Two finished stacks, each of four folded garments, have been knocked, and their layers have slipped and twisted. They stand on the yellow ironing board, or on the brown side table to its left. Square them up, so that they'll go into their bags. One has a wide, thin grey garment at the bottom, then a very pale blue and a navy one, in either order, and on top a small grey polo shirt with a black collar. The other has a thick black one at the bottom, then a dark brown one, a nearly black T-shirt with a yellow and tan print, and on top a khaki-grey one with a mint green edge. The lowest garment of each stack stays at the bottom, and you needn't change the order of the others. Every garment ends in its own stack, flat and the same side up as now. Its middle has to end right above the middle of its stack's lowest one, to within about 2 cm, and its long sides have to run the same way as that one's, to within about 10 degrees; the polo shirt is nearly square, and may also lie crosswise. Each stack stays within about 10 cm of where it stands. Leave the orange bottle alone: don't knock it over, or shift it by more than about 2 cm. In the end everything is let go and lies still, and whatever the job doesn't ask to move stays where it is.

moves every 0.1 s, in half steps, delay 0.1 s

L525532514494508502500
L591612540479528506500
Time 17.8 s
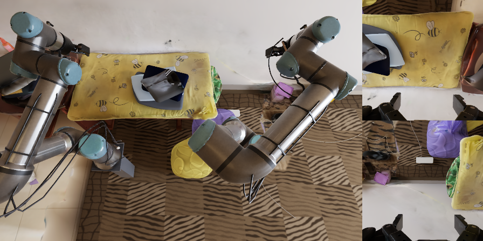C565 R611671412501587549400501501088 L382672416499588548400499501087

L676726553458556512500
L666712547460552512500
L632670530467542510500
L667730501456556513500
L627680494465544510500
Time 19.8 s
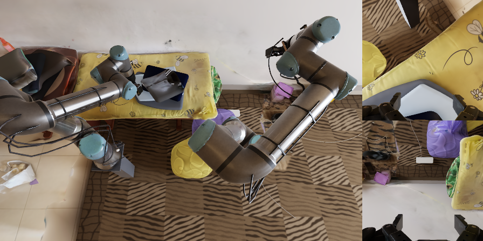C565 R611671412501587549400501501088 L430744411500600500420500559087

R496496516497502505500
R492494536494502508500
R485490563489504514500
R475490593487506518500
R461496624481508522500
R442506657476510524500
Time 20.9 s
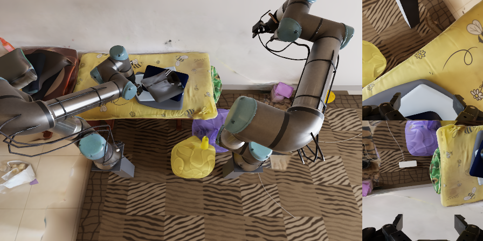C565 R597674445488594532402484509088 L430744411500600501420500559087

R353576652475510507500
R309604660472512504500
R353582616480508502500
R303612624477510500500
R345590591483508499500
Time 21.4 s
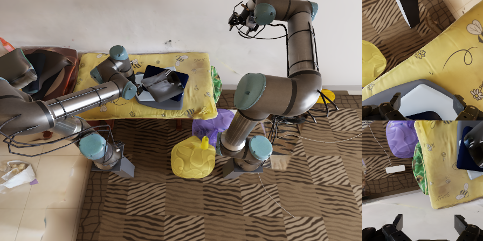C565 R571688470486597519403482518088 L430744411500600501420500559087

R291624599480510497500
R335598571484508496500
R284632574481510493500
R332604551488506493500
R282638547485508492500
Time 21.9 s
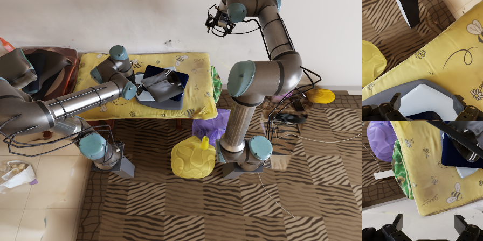C565 R547702481488599511404486523088 L430744411500600501420500559087

R332608531490506493500
R290638524487508491500
R265658508486508489500
R307630502489508491500
R297642489491508490500
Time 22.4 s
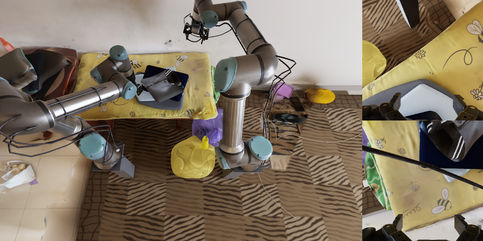C565 R517722486492600504404492528088 L430744411500600501420500559087

R308638479493506490500
R326628474495506491500
R359604475496504493500
R405572480496504495500
R442544488
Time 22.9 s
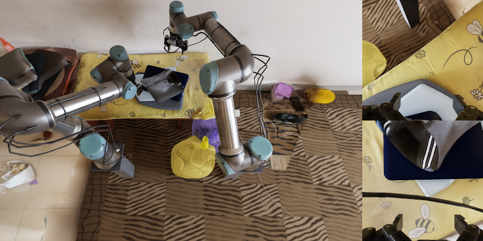C565 R490741484497600500405497531088 L430744411500600501420500559087

R469524494
R484512496
R493506498
R496504499
hold
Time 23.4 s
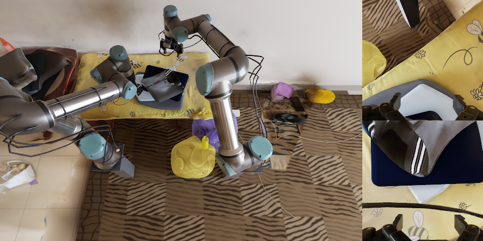C565 R485745482498600500405499532088 L430744411500600501420500559087

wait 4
R502510499 L502512499
R502522499502498499500 L502524499
R502534499 L501536498
R502536499 L501536498499500502500
R502540499 L501540498
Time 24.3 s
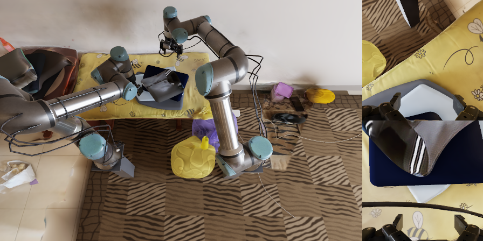C565 R485747482499600500405499532088 L430746411500600501420500559087

R500542500 L499542498
R500546500 L499546498
R500548500 L499548498
R500546500 L499544498
R500546500 L499544498
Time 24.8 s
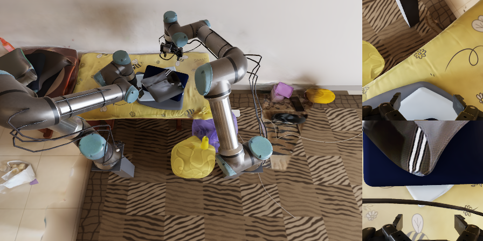C565 R485753482499600500405499532088 L430752411499600500420499559087

R500546500 L499546498
R500548500 L498548499
R500550500 L498550499
R502546499 L498546499
R502546499 L498546499
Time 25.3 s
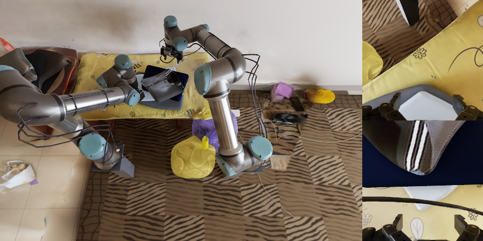C565 R485760483499600500405499532088 L430759411499600500420499559087

R502546499 L498546501
R502548499 L498548501
R500550500 L498548501
R500546500 L498544499
R499544498 L500542500
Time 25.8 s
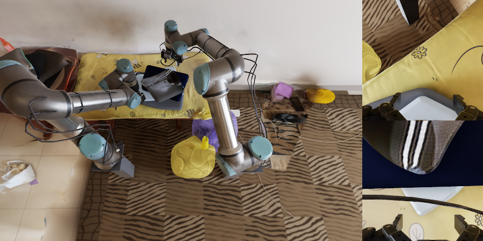C565 R485767483499600500405499532088 L430766411499600500420499559087

R499540498 L500540500
R500534494 L501534502
R498528492 L504528505
R495518483 L508518514
R492510473 L514512521
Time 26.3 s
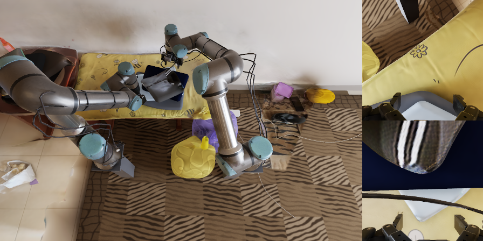C565 R484772482499600500405499531088 L430771411499600500420499559087

R490504465 L521506527
R488498460 L525502534
R489492470 L521500527
R492494479 L514500521
R496488487 L508500512
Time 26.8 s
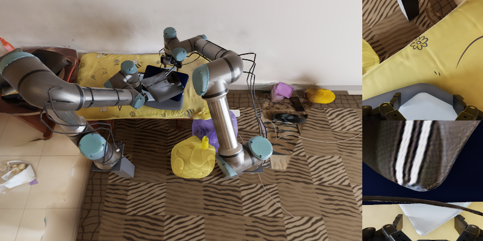C565 R483774477499600500405499531088 L433772415499600500420499559087

R500484492 L502500508500502500500
R504480491500504500500 L499498504
R505478490 L497498505500506500500
R509480487500506500500 L497498503502506499500
R509484487500508500500 L497498503502508499500
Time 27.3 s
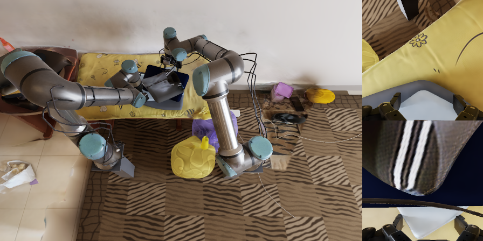C565 R483772476499600500405499532088 L433773416499600500420499560087

R513486482500512500500 L495498504502512499500
R518486476500514500500 L493498504502514499500
R521486473500516500500 L492498507500516500500
R525486470500518500500 L492498507500518500500
R524488468500518500500 L490498507500520500500
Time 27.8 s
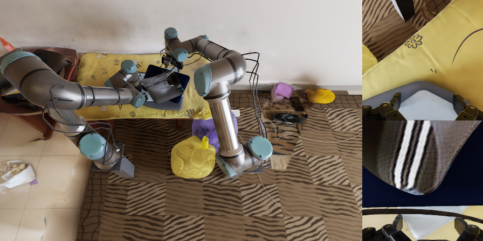C565 R486771473500600500407500538088 L432773416499600500424499565087

R523490466500520500500 L490498507500520500500
R523492466500520500500 L490498507500520500500
R523494466500520500500 L490498507500520500500
R523496464500520500500 L490498507500520500500
R521496465500520500500 L492498509500520500500
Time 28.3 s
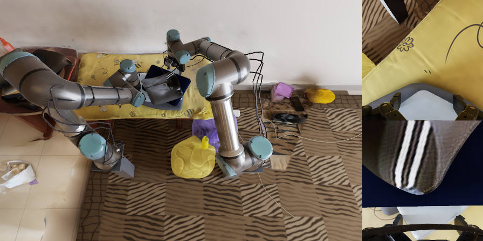C565 R490770468500600500412500548088 L430772417499600500432499573087

R517496472501516502500 L493498506500516500500
R515494475501514502500 L493498506501514498500
R514494475501514502500 L493498506501514498500
R512494478501512502500 L495498506501512498500
R510494478501512502500 L495498506500512500500
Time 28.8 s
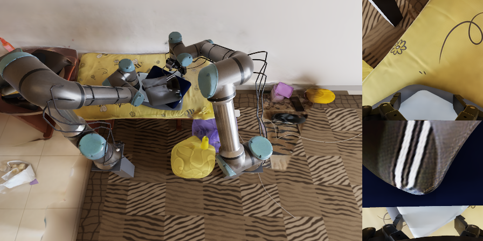C565 R492770464500600500416500555088 L429772418499600501438499578087

R510494478501512502500 L495500506500512500500
R508496479502512499500 L495500506500512500500
R507496481502510499500 L495500506500510500500
R507496481502510499500 L497498505500508500500
R506494484500508500500 L497498505500508500500
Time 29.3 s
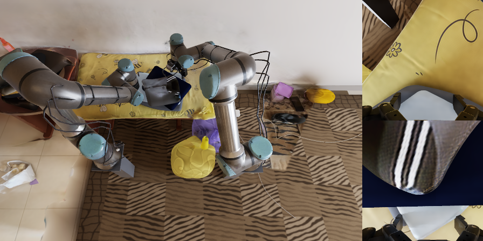C565 R494770461500600500420500559088 L428772418499600500442499581087

R506494484501508502500 L497498505500508500500
R504494484501506502500 L497498505500508500500
R504494486501506502500 L497498505500506500500
R502494487501506502500 L499498504500506500500
R503496489 L499498504
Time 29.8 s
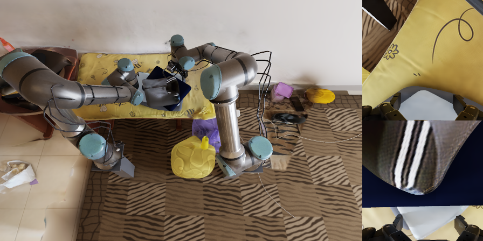C565 R495770458500600500422500563088 L427772419499600500445499584087

R501496489501506502500 L499498504500506500500
R502496491
R502496491
R502494491501504502500 L499500502502504499500
R500494494
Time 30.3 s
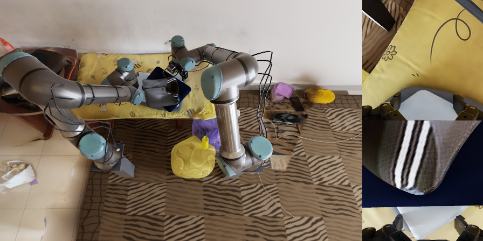C565 R496771457500600500423500564088 L427772419499600500447499585087

R500496494
R501498496 L501500502499504498500
R499500496500502500500
R499500496
R499502496
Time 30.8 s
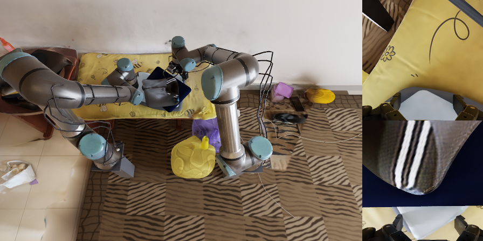C565 R496771456500600500424500565088 L427772419499600501449499586087

R499504498
R499504498
R499504498
R498504499
R498502499
R498502499
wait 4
R500500500501502502500 L498494499
R501502502 L493492496502500499500
R504484505 L490474495
R507468508 L486458494
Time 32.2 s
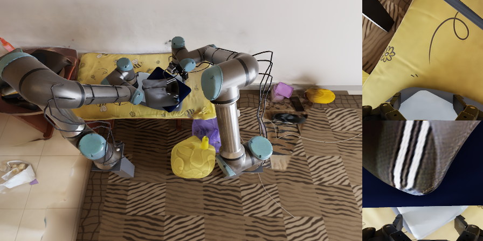C565 R496771456500600500425500566088 L427772419500600500449499586087

R509420508 L488416493
R507374508 L488378493
R506340507 L493344496
R506318507 L493322496
R506354505 L495358497
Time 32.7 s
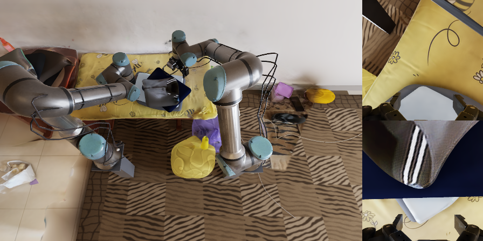C565 R497759457500600500425500566088 L425759418500600501449499586087

R505396503 L495398497
R502436501 L498440499
R502466501 L498468499
R502482501 L500484500
R500496500 L500492500
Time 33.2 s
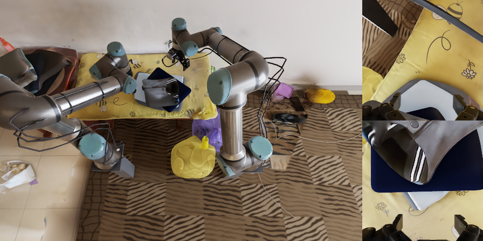C565 R497744458500600500425500566088 L425744418500600501449499586087

R500506500 L500496500
R500510500
R500512500
R500512500
R500510500
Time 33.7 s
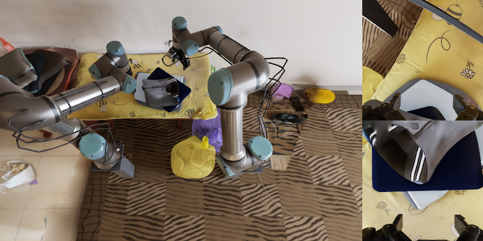C565 R497742458499600500425499566088 L425743418500600501449499586087

R500508500
R499506498
hold
hold
hold
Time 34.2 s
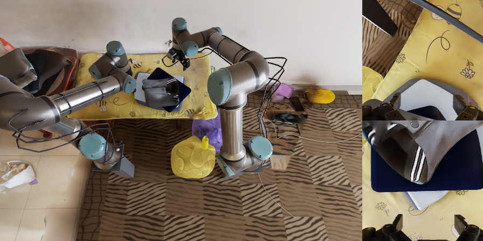C565 R497744458499600500425499566088 L425743418500600501449499586087

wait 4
R490496486502496499500
R469492443508482498500
R439488378515462494500
R417484303522438489500
R408484235529418485500
R428488277525432486500
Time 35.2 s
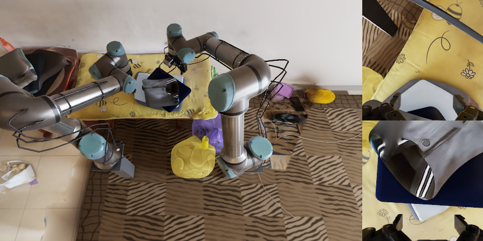C565 R491743445502600505417499556088 L425744418500600501449499586087

R441490248529424485500
R462492236531422485500
R476494288524438489500
R491496284526436488500
R505498305522440491500
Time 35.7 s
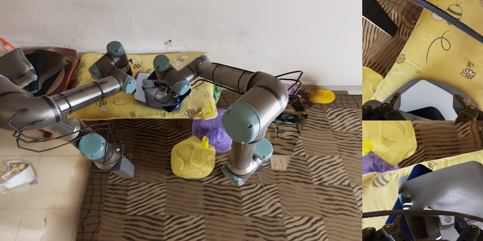C565 R482742408504598520402500520088 L425744418500600501449499586087

R511500338519450492500
R510500385515464496500
R509500431510478497500
R506500463506488498500
R503500482502494499500
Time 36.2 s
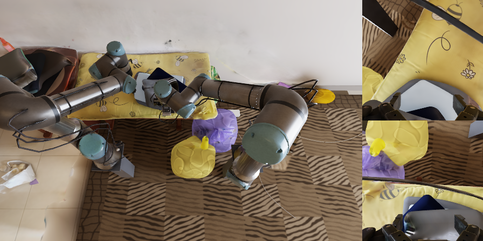C565 R483741386502595530400503497088 L425744418500600501449499586087

R502500493
hold
hold
L501498504500498500500
L508496514500490500500
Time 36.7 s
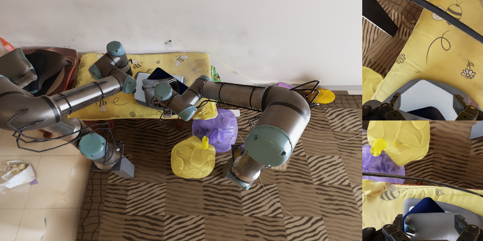C565 R483741384502595530400503495088 L425744418500600501449499586087

L519492530500480500500
L531488547500466500500
L543484569500452500500
L554482586499438498500
L564480604499428498500
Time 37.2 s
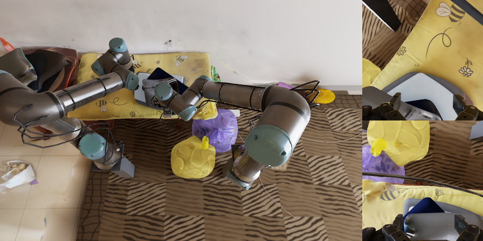C565 R483741384501595530400503495088 L428742423500600501439499579087

L572482618499418498500
L579486629499410498500
L582492637498406499500
L582498638498402499500
L583506640498402501500
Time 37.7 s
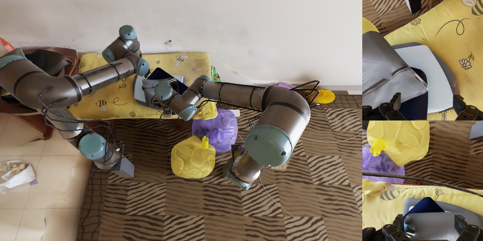C565 R483741385501595530400503495088 L441739443500600501409500542087

L580512637498402501500
L574518631498406501500
L567522622498412501500
L559524610498422501500
L550524594500432500500
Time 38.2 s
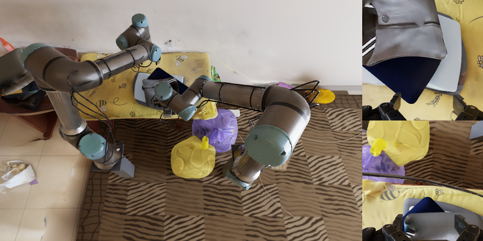C565 R483741385501595530400503495088 L452740463500600501400500495087

L539522576500444500500
L528518554500460500500
L516514535500474500500
L508510521498484501500
L503508512498492501500
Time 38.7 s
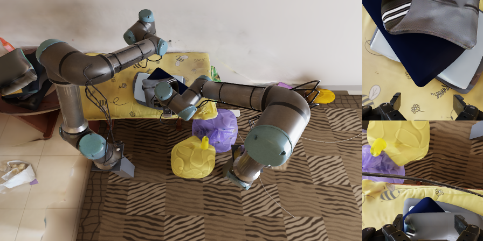C565 R483741385502595530400503495088 L457743472500600501404500472087

L500506506
L499504502
L498504501
L498504501
hold
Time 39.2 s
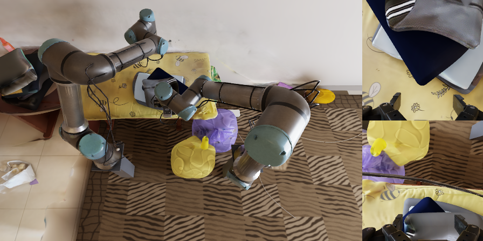C565 R483741385502595530400503495088 L457743473500600500405500470087

hold
hold
hold
hold
R499512498500500500463 L502510499
R499524498502500499463 L502522499
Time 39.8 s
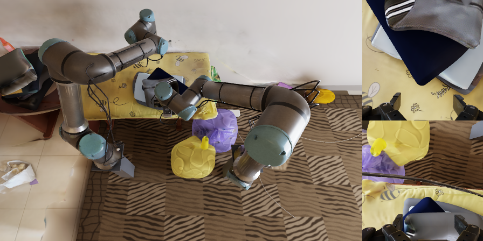C565 R483741385502595530400503495088 L457744473500600500405500470087

R499536498502500499463 L502534499
R499536498 L499536498
R500540500500502500471 L499540498
R500542500500502500487 L499542498
R500544500 L499546498
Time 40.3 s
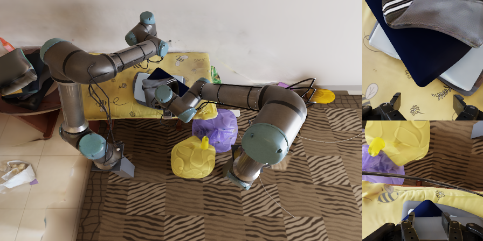C565 R483746384502595531400503495050 L457748473500600500405500470087

R500548500 L499548498
R500538500 L499538498
R500538500 L499538498
R500540500 L501538498
R500542500 L501542498
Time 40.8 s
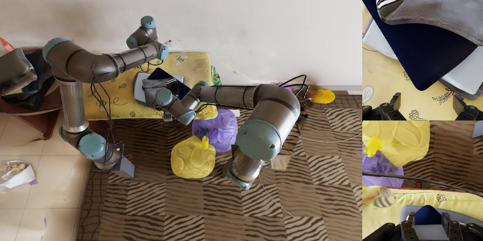C565 R483752384502595531400503496050 L457754473500600500405500470087

R500546500 L501546498
R500536500 L500536500
R500538500 L500538500
R500540500 L500538500
R500544500 L499542498
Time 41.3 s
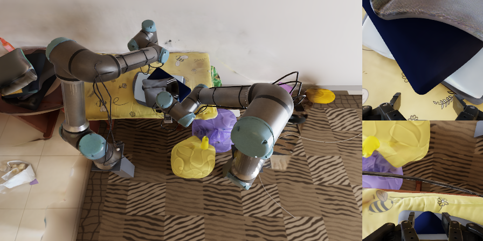C565 R483758384502595531400503496050 L457759473500600500405500470087

R500548500 L499546498
R500538500 L499536498
R500536500 L501536498
R501534502 L501534496
R499528504 L502530493
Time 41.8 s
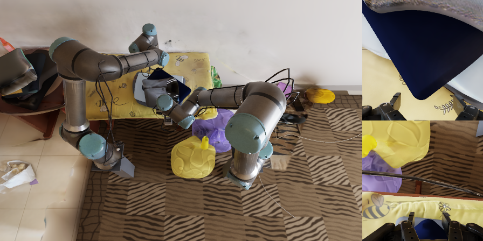C565 R483765385502595531400503496050 L457765473500600500405500470087

R500524508 L504526491
R499514519 L507518481
R500506527 L509512472
R498500536 L510508464
R496496543 L513502459
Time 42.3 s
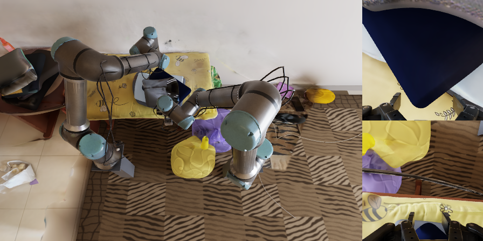C565 R483767386502595531400504495050 L458769471500600500405500470087

R497496534 L511498468
R499498525 L508498477
R501494516500498500500 L502494487
R501490510 L500490492502498499500
R501484512501494502500 L496486493500496500500
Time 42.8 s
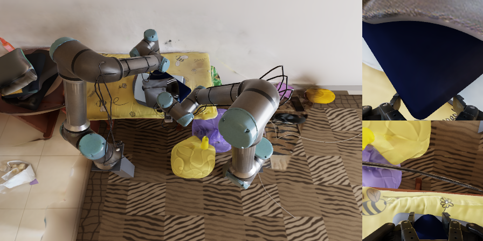C565 R483767390502595530400504495051 L459769467500600500405500470087

R501478512501494502500 L492484494499494498500
R501478512501492502500 L490486495499492498500
R503482512502492501500 L488490493498492499500
R506486515502490501500 L481496493498488499500
R507490517502486501500 L473498493498486499500
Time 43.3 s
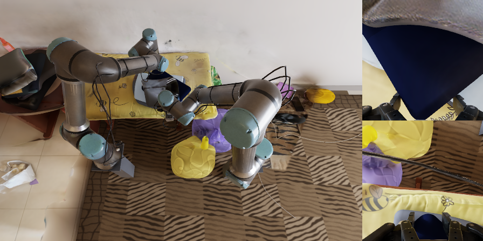C565 R484765391501595530400504492051 L457767467500600501406500467087

R508490521502482501500 L467500493500482500500
R509492522502480501500 L462500492500480500500
R511492522502480501500 L462500490500478500500
R509492524502478501500 L459500489499478498500
R509492524502478501500 L461500488499478498500
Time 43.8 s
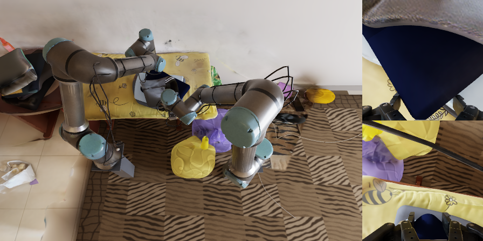C565 R486765393499595530402504483051 L452766466500600501409500459087

R509492524502478501500 L461500487499478498500
R509492524502478501500 L461500487499478498500
R509492524501478502500 L463500486499478498500
R507492525501478502500 L462500484499478498500
R507492525501478502500 L462500484499478498500
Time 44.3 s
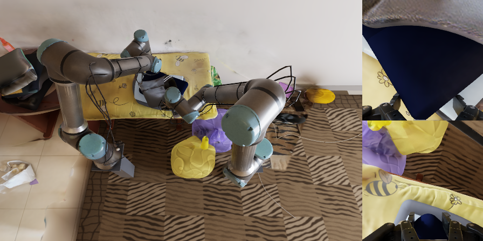C565 R488765395496595530404505471051 L446766464500600501414501448087

R507492523501478502500 L462500484499478498500
R507492523502478501500 L463500482499478498500
R505492524502478501500 L463500482499478498500
R505492524502478501500 L463500482500476500500
R505492526501478504500 L465498479500476500500
